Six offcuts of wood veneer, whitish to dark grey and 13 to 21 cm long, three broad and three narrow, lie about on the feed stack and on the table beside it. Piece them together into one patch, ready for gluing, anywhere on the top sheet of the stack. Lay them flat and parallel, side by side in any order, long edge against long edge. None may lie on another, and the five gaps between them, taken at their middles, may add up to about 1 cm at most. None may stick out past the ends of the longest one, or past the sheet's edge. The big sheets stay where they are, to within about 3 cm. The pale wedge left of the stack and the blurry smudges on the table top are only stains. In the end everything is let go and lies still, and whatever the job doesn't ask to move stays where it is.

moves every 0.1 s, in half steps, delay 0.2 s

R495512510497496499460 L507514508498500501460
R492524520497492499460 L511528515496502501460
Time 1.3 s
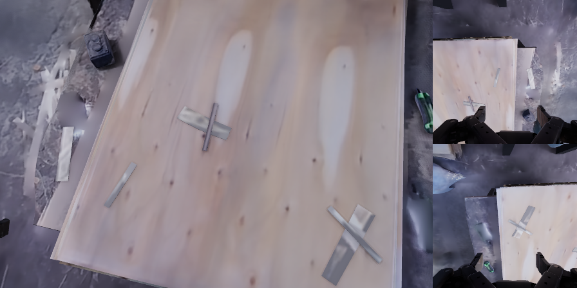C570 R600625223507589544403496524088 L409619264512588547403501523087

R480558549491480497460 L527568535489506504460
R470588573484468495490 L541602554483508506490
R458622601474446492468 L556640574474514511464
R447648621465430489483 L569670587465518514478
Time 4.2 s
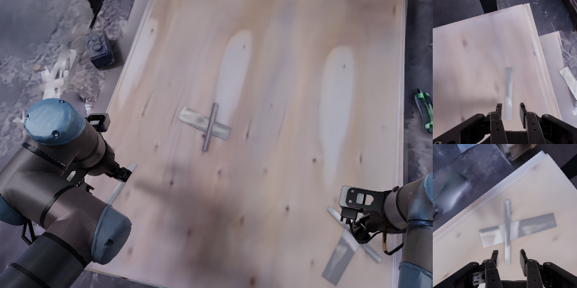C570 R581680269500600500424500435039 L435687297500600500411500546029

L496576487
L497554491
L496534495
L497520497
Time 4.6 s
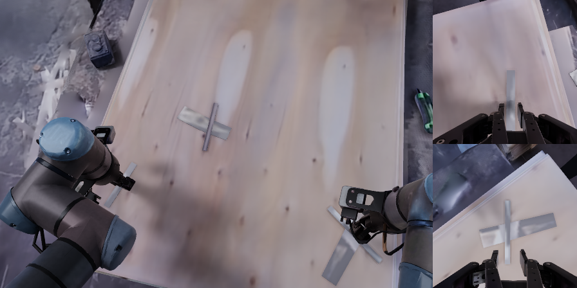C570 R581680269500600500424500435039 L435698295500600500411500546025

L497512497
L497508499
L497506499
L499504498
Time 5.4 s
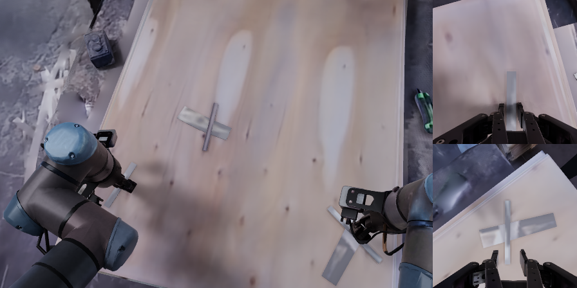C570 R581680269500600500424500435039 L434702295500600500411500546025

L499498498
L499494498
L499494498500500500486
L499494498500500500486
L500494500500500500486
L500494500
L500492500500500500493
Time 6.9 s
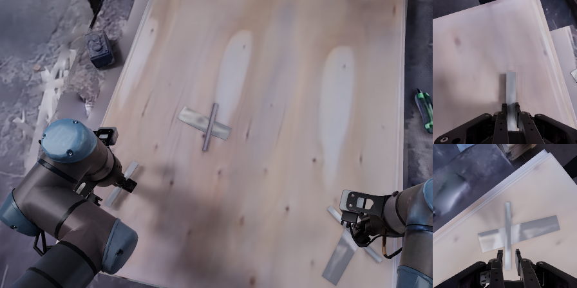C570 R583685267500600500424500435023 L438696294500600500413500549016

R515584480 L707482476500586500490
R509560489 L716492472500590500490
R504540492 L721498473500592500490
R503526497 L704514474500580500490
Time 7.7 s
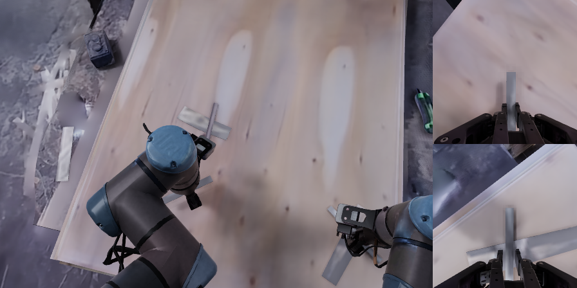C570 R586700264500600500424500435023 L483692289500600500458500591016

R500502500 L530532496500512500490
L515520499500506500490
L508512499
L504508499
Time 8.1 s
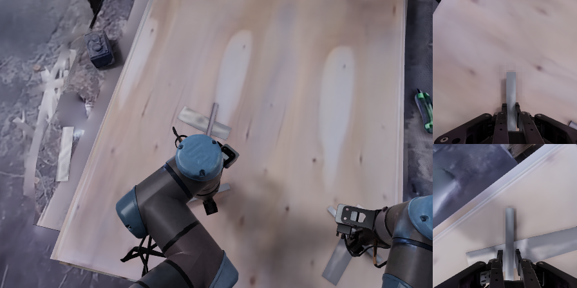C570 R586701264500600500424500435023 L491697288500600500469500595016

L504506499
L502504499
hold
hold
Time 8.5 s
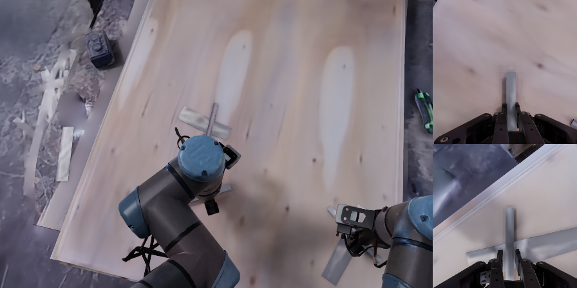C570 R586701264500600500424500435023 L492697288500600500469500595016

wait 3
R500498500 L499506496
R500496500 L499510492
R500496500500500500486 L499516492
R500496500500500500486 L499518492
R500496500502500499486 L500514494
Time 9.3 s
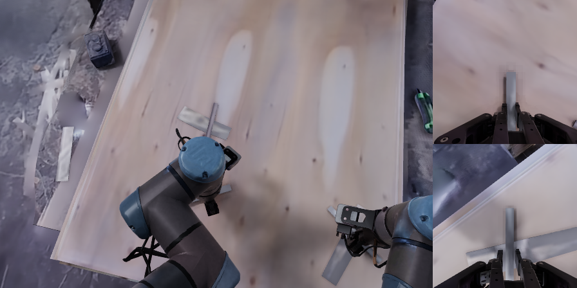C570 R586701264500600500424500435023 L492698287500600500470500595016

R500496500 L501512496
R500492500 L501508497500500500514
R501488502 L500504500500500500511
R496474501 L500500500500500500511
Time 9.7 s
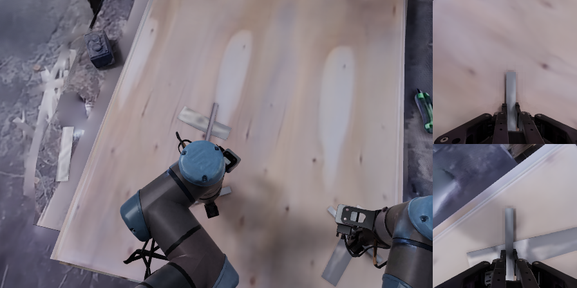C570 R586701263500600500424500435013 L492700286500600500470500595016

R494460502500498500490 L500498500500500500511
R455446511500486500490 L500482500500500500510
R417438517500476500490 L500466500
R365448526500458500490 L479434501500492500500
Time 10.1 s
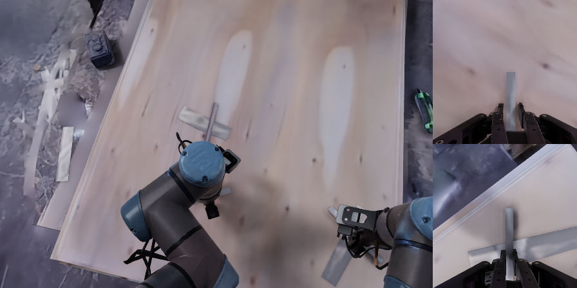C570 R586698263500600500424500435013 L492700286500600500470500595027

R325460533500444500490 L461402502502482499500
R298472538500430500490 L413390506502456499500
R279482540500418500490 L372384507502432499500
R271490540500410500490 L334392509500406500500
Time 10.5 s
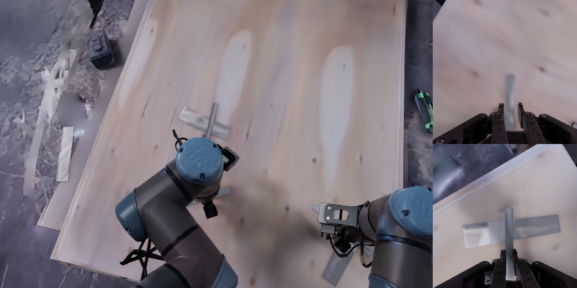C570 R572692266500600500435500424013 L490694286500600500467500594026

R267492542500404500490 L308402507500386500500
R265494542500402500490 L293412506500376500500
R265494540500402500490 L287418506499372498500
R263496541500406500490 L297426504499384498500
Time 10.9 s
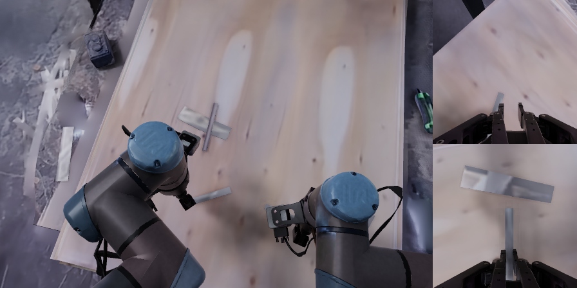C570 R545690271500600500466500406013 L472681287500600500436500577026

R263498541500410500490 L312432504500398500500
R279512538500422500490 L347446502500424500500
R294526535500434500490 L380456502500446500500
R346540526500452500490 L422472501500466500500
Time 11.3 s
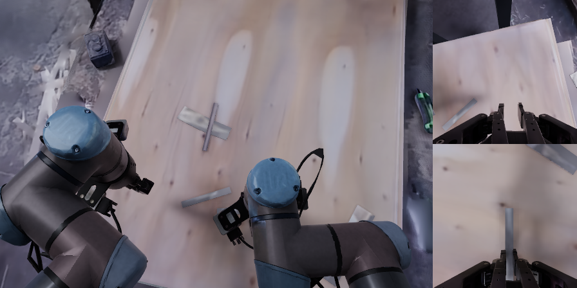C570 R514690277500600500509500400013 L445671288500600500406500534026

R392550517500466500490 L451482499500482500500
R436542511500480500490 L475490500500490500500
R465530508500488500490 L487494500
R482518504 L494496500
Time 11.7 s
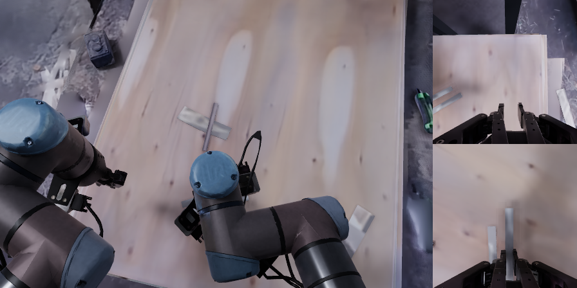C570 R497694279500600500527500404013 L437669289500600500402500521026

R491508503 L496496499
R495504504 L498496501
R497500503
hold
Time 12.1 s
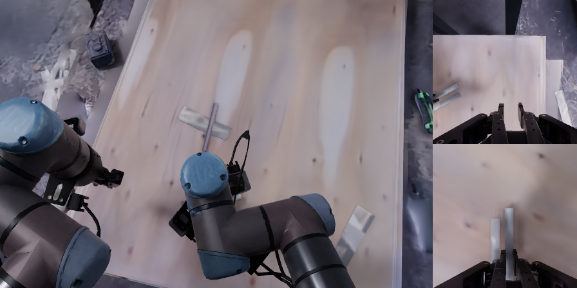C570 R494697280500600499530499405013 L435668288500600500402500520026

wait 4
R501506502
R500512506500502500490
R498516507
R498518507
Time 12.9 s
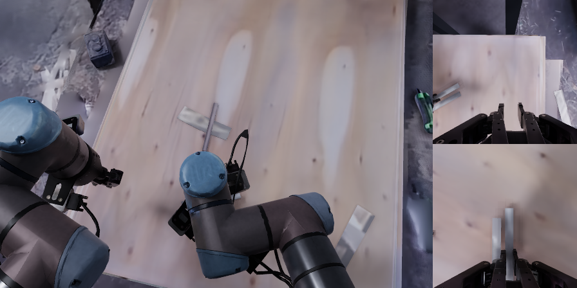C570 R494697280500600500531500405013 L435668289500600500402500520026

R498514507
R499512504
R501508502500500500514
R500504500500500500512
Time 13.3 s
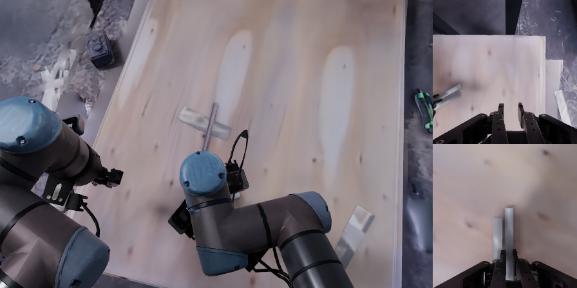C570 R493699281500600500530500405013 L435668289500600500402500520026

R500500500500500500512
R500498500500500500512
R504480499
R508462497
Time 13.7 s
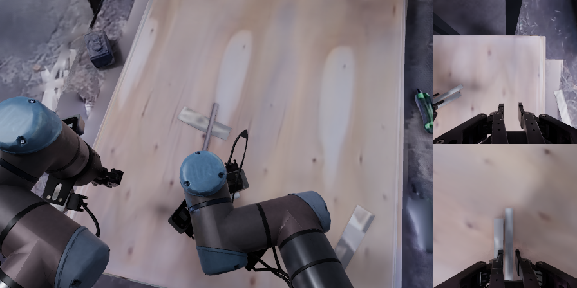C570 R493699281500600500530500405023 L435668289500600500402500520026

R547440482500492500540 L509504509500500500512
R586422467502484499540 L521506518500500500512
R639426448502472499540 L549512545500500500512
R679436430500462500540 L573516568502500499512
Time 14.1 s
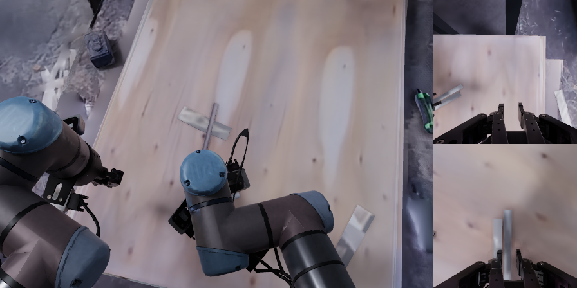C570 R495696281500600500531500405025 L436668289500600500402500520026

R707446419500452500529 L604522598502500499505
R721454412500446500514 L628528620
R728460407500442500505 L646534635
R732462406500440500505 L655536644
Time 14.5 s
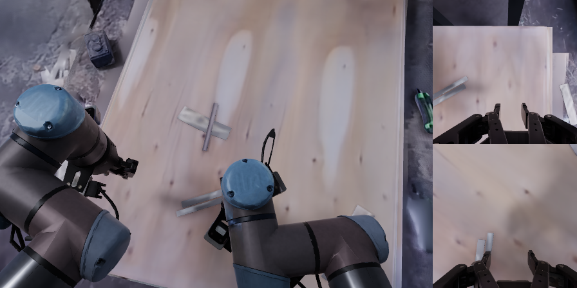C570 R514688274500600500545500411065 L443670296500600500402500520038

R732464406500440500500 L661538649
R733464403500442500500 L662540651
R722466407500448500500 L662540651
R711468411500454500500 L662542651
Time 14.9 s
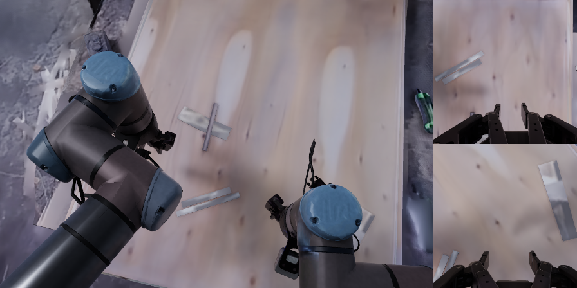C570 R542683263500600500565500424070 L462674313500600501402500520038

R671474426500466500500 L652538641
R637480442498476501500 L640536630
R588486460498484501500 L612530604
R553492476498492501500 L588524580
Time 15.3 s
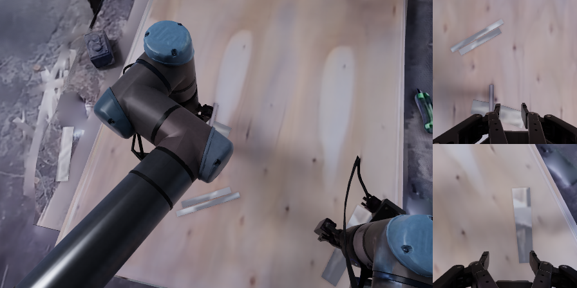C570 R567679253501600501579500439070 L481679331500600501402500520038

R528496484 L558516553
R514498491 L533510531
R506500494 L518504517
R503500497 L507502508
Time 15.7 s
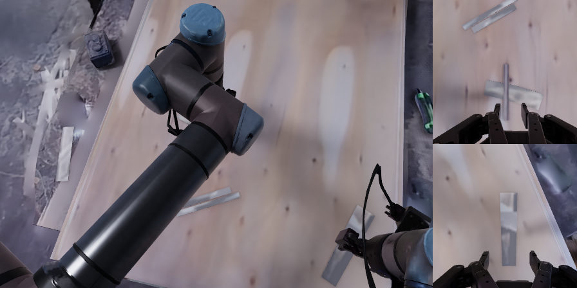C570 R576678250500600500582500443070 L492682342500600501402500520038

L503500503
hold
hold
hold
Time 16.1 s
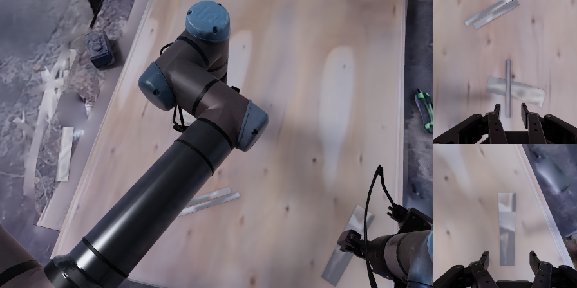C570 R576677249500600500582500443070 L494682343500600501402500520038

hold
L497516492500500500484
L497532486500500500484
L497572472500500500484
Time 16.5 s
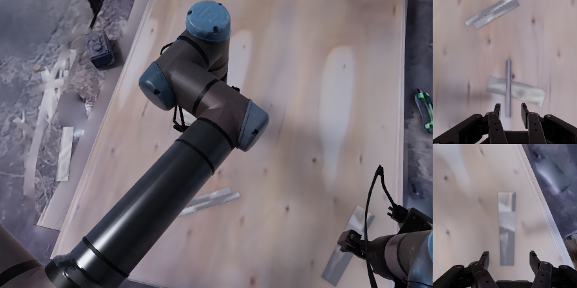C570 R576677249500600500582500443070 L494682343500600500402500520038

L495602460
L496606463500500500493
L496600470
L497574480
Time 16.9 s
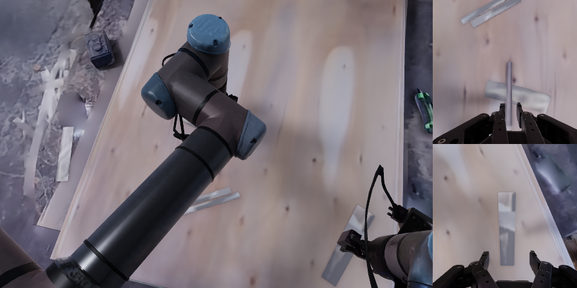C570 R576677249500600500582500442070 L494690341500600500402500520022

L498548488
L500530494
L499520496
L499512498
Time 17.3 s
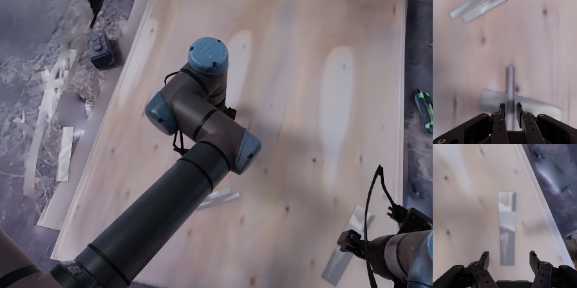C570 R576677249500600500582500442070 L494699338500600500402500520022

L499508498
L499504498
hold
hold
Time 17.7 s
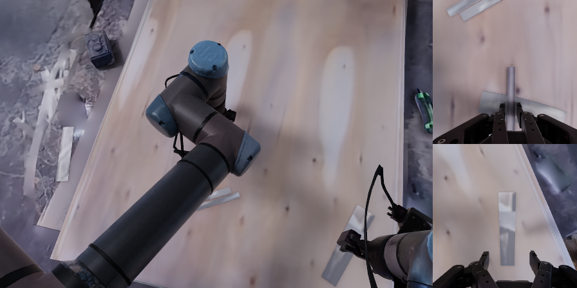C570 R576678249500600500582500442070 L494701337500600500402500520022

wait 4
L500496500
L500496500500500500486
L500496500500500500486
L500496500500500500486
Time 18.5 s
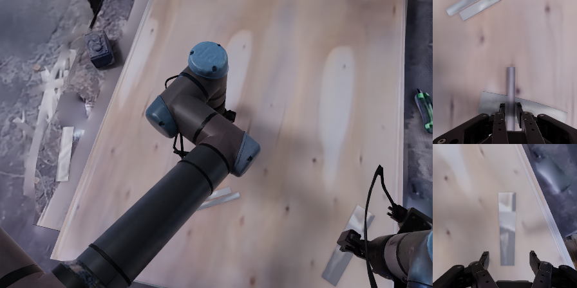C570 R576677249500600500582500442070 L494701337500600500402500520022

hold
R504512505500500500484 L498494501500500500493
R508524510500500500484 L498490501
R516558524501500502484 L497476497500504500500
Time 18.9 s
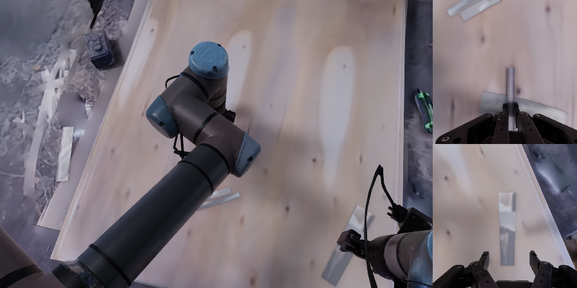C570 R576677250500600500582500443070 L494701337500600500402500520012

R524588534 L498460494500506500500
R528614539 L495444460499528498488
R529630543 L494432426499548498490
R521618533 L491442379499580498490
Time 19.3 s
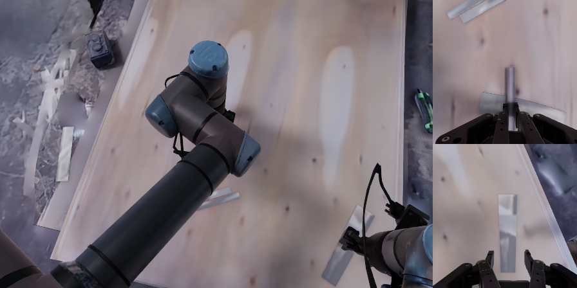C570 R578683252500600500582500443054 L493700337500600500402500521012

R516602522 L489456341500606500490
R508574512 L486470319500626500490
R504550505 L486482305502638499490
R503532501 L483502310502630499490
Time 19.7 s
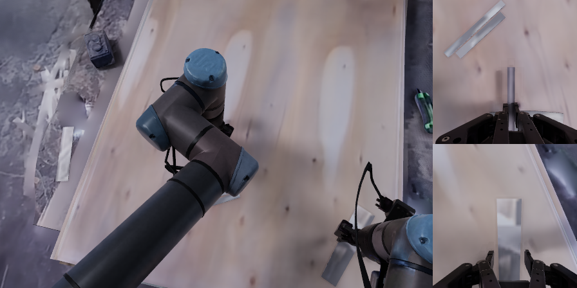C570 R581697257500600500582500443054 L492693324500600500412500548012

R502520499 L484520318502618499490
R501512497 L486534363500588500490
R499508498 L489546404500562500490
R499504498 L494536445500538500490
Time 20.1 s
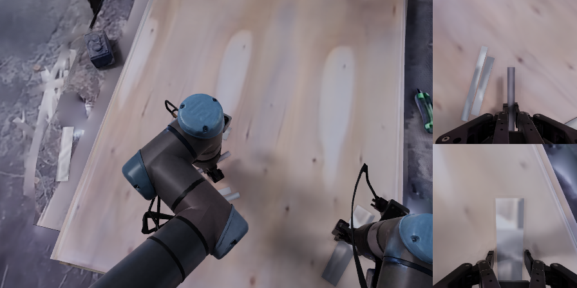C570 R581701257500600500582500443054 L491693302500600500449500586012

L497524472499520498490
L499512485499510498490
L500504494
hold
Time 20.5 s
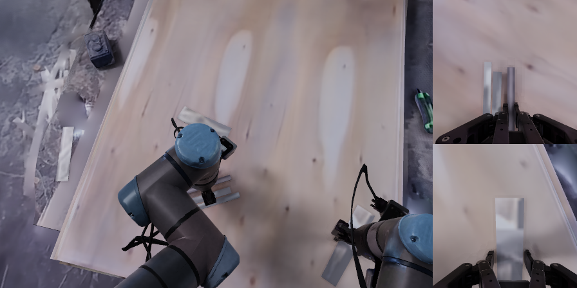C570 R581702257500600500582500443054 L490698293500600500468500595012

hold
hold
hold
hold
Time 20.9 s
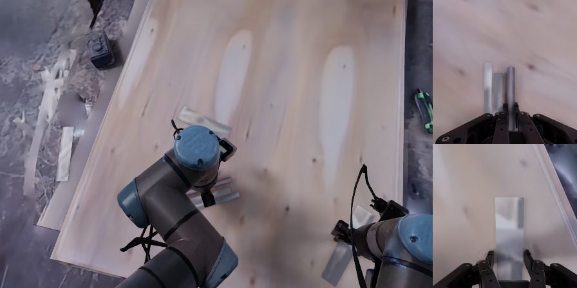C570 R581702257499600500582500443054 L490698292500600499469501595012

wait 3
L501504497
L503510495
R500498500500500500494 L504512492
R500498500500500500494 L504516492
R500496500500500500486 L502514493
R500496500500500500486 L501514496
R500498500500500500491 L501512497501502502514
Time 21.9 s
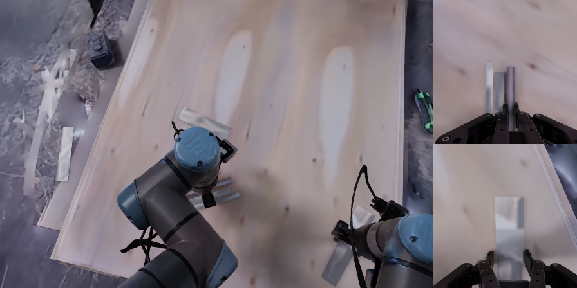C570 R581702257499600500582500442051 L490699292501600500469501595012

R500498500502500499492 L499508498501502502511
R500494500 L499504498501502502511
R500490500 L500502500501500502511
R496474501 L498486501500500500509
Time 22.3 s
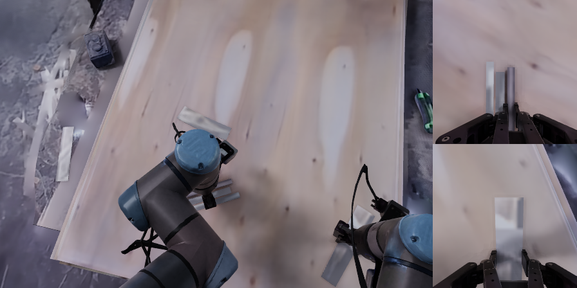C570 R581702257500600500582500442044 L490700291501600500469500595013

R494458502 L494470502500498500500
R451442510500508500460 L460452513500488500537
R409430518500516500490 L427438528500480500537
R351440528500528500490 L376448545500466500538
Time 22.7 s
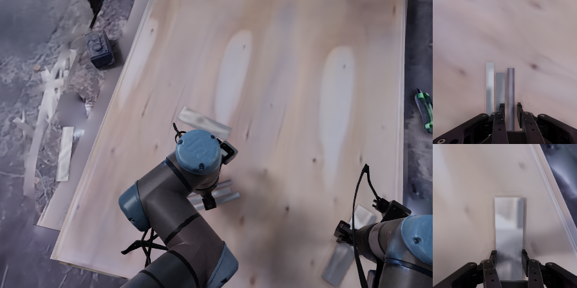C570 R581699257500600500582500442044 L490699291500600500469500595023

R309456534500540500490 L339462560500454500538
R279472540500550500490 L310476569500442500529
R263484541500556500490 L292490573500432500514
R255492542500562500490 L284496574500424500500
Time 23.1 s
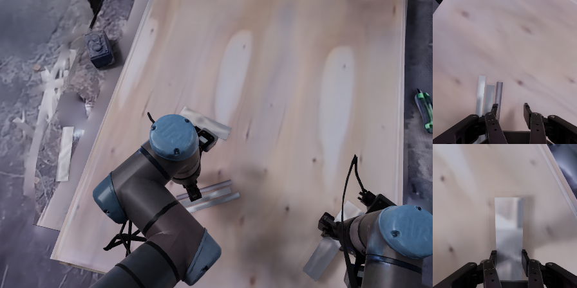C570 R566692260500600500575501434044 L478693296500600500458500591053

R250494541500564500490 L280500575500418500500
R248496542500564500490 L280500575500414500500
R246498542500562500490 L279502576500412500500
R260512540500554500490 L279502578500412500500
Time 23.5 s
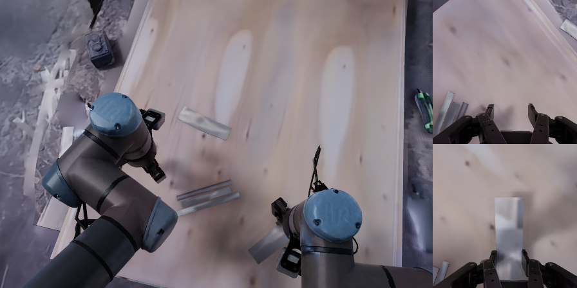C570 R537691265500600500556501417044 L452692305500600500433500574061

R274524537500546500490 L279504578500412500500
R327540526500534500490 L279504578500414500500
R377554518500524500490 L279504578500416500500
R425546510500514500490 L279506578500422500500
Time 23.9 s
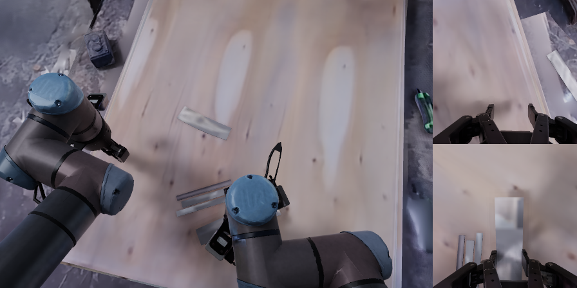C570 R509691270500600500536500407044 L426692315500600500411500545061

R458532506500508500490 L279510578499428498500
R478518503 L299532569499438498500
R488510502 L322554561499448498500
R494504502 L371566543500464500500
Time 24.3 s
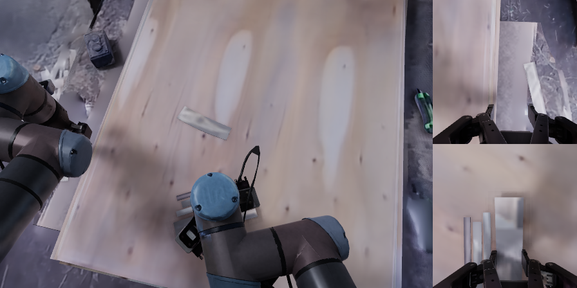C570 R498697272500600500528500404044 L400692324500600500401500514061

R496502501 L415572530500476500500
L451554516500488500500
L475538508500494500500
L487522504
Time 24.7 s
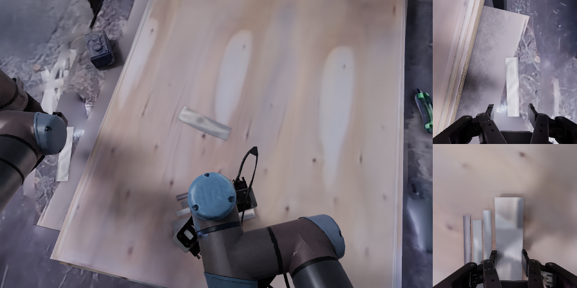C570 R497698272500600500527500404044 L383699330500600500400500496061

L494512502
L496508501
L498506501
hold
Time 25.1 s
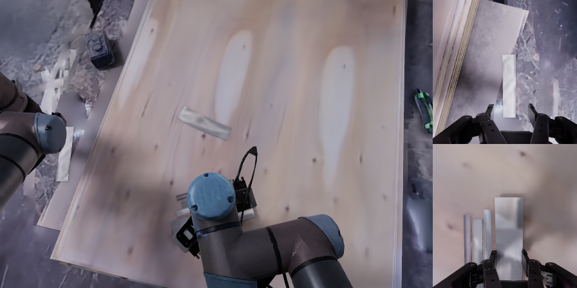C570 R496698272500600500527500404044 L381702331500600501400500495061

hold
hold
hold
hold
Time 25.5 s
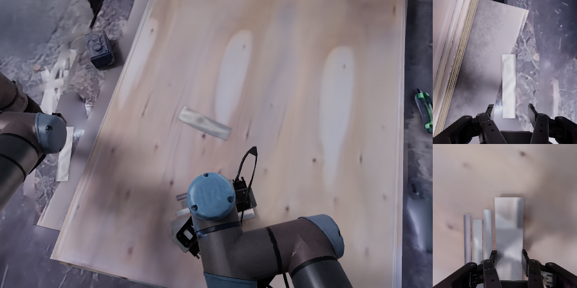C570 R496698272500600500527500404044 L380703331500600500400500495061

hold
R499506503
R498512507
R496516508
R497520509
R498516507
R497514505
R499510503500500500514
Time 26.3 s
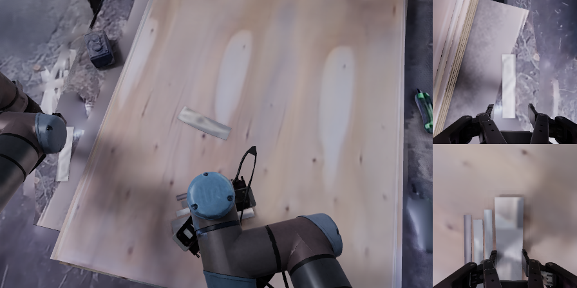C570 R496699273500600500528500404044 L380703331500600500400500495061

R499506503500500500511
R500502500500500500511
R500500500500500500511
R500484500500500500507
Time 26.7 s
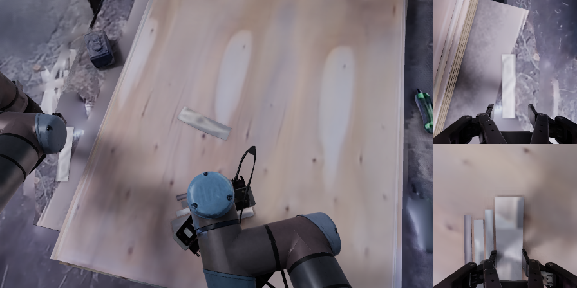C570 R496700273500600500528500404046 L380703331500600500400500495061

R500468500
R523434494500500500532 L500510494500500500484
R545404489500500500533 L501520489500500500484
R595396475500500500533 L503552476500500500484
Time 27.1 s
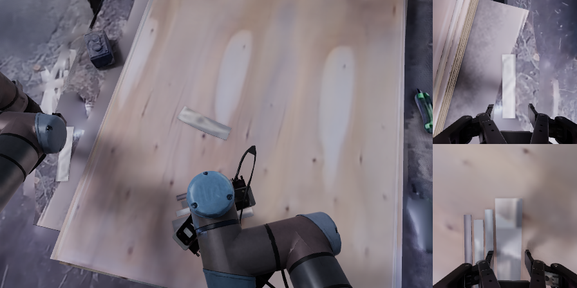C570 R496699273500600500528500404055 L380703331500600500400500495061

R635394463500500500532 L503580463
R672406453500500500517 L505604458500498500493
R694420444 L504620454
R707428439 L503610463
